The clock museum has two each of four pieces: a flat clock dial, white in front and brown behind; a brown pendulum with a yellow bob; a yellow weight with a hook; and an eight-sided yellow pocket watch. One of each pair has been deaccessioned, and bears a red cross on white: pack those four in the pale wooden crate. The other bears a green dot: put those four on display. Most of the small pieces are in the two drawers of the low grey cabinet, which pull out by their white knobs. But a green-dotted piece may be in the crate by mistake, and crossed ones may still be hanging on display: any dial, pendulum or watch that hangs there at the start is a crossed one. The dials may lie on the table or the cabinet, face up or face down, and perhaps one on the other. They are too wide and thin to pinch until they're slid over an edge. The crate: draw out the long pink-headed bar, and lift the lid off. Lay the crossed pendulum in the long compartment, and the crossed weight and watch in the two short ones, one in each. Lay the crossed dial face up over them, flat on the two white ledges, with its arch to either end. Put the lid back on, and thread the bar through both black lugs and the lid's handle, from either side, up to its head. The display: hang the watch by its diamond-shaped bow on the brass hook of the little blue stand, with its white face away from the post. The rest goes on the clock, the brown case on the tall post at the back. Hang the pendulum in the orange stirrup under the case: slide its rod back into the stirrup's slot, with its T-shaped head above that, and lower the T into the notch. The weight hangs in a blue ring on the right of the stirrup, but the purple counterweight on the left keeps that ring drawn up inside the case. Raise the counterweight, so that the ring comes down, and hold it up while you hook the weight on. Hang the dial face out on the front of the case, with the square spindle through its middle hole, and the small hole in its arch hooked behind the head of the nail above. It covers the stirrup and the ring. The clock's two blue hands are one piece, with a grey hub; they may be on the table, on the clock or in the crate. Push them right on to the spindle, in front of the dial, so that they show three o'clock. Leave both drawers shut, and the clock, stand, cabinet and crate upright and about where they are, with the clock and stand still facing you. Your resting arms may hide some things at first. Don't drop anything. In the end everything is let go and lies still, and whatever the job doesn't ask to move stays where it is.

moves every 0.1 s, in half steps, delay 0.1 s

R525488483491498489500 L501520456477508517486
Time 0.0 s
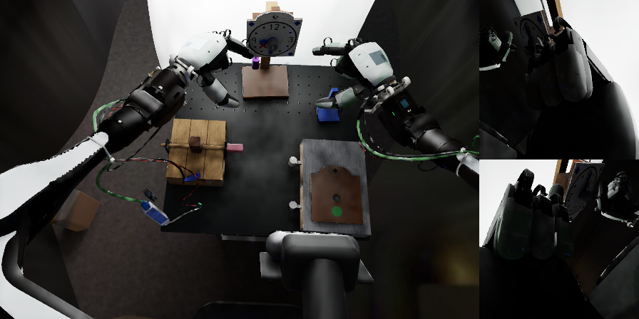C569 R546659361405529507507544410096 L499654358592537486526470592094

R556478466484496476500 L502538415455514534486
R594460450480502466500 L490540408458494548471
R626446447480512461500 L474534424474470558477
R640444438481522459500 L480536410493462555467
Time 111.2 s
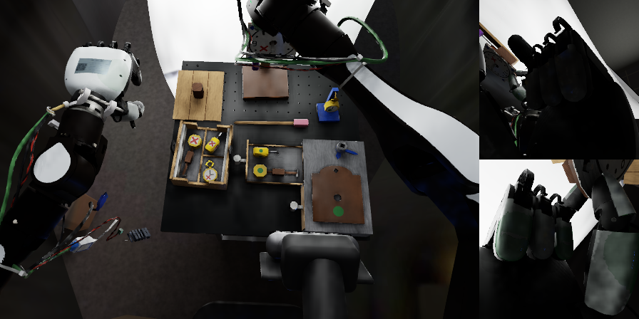C569 R511628373471595507506509401004 L449633334557575533496462593029

R500504494
R500504497
R499504499
R499504499
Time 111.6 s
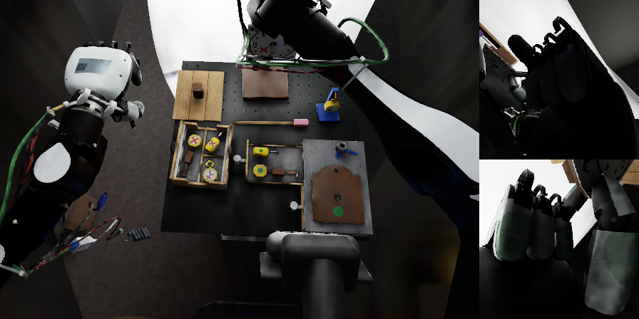C569 R511628372471595507506509401004 L449633334557575533496462593029

R499506499
R500504500
R499504499
R499504499
R500500500
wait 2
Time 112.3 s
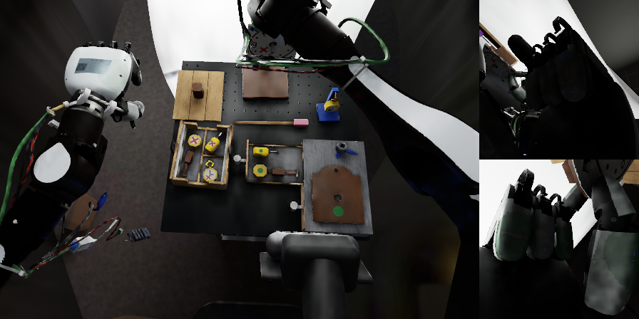C569 R511628372471595507506509401004 L449633334557575533496462593029

hold
R499500504
R499500507
R497502511
R497502514
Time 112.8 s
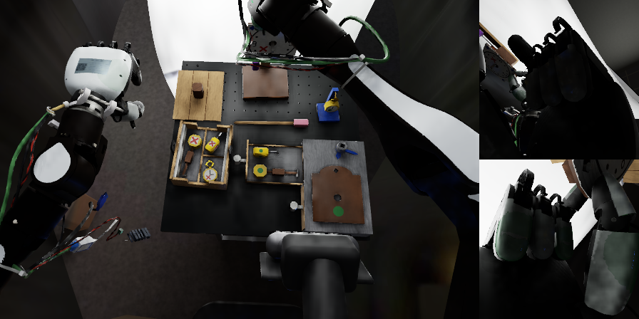C569 R511628373470595506506508400004 L449633334557575533496462593029

R497502514
R496502513
R496502510
R496502507
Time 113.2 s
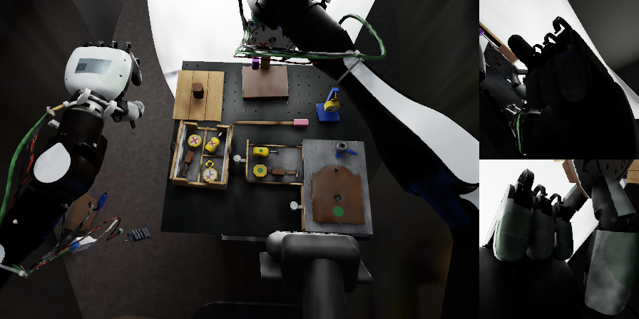C569 R511628376470595506506508400004 L449633334557575533496462593029

R496500504
R499498507
R501498507
R501498507
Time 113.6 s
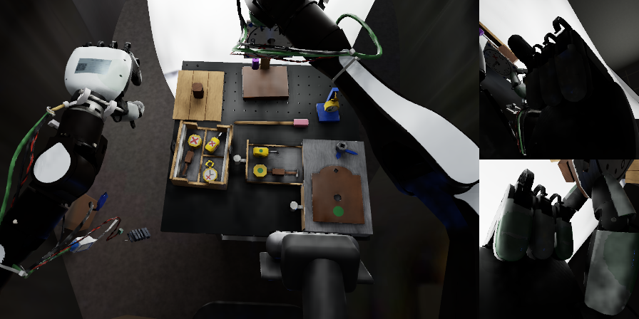C569 R510629376470595505505507400004 L449633334557575533496462593029

R501498507
R501498507
R503498506
R503498503
R503498503
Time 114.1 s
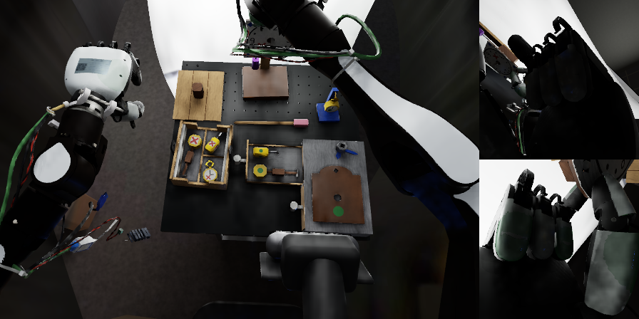C569 R510629376470595505506507400004 L449633334557575533496462593029

hold
R503498503
R501496501
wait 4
R501498499
R501498496
R503498494
R501498493
R500500500
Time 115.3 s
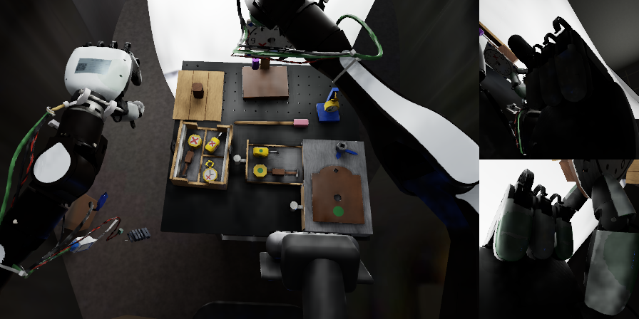C569 R511628376471595506506508400004 L449633334557575533496462593029

R500500500
hold
hold
hold
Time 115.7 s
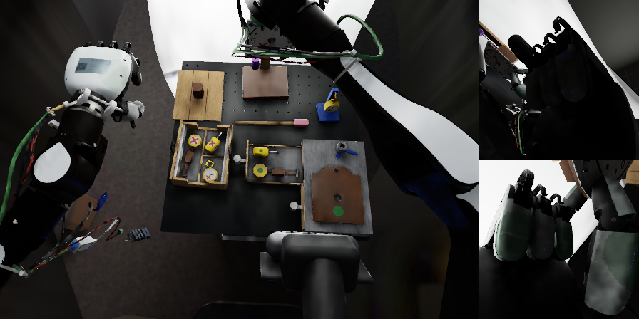C569 R511628376471595506505508400004 L449633334557575533496462593029

R499500496
R500500492
R500500489
R501500490
R501500490
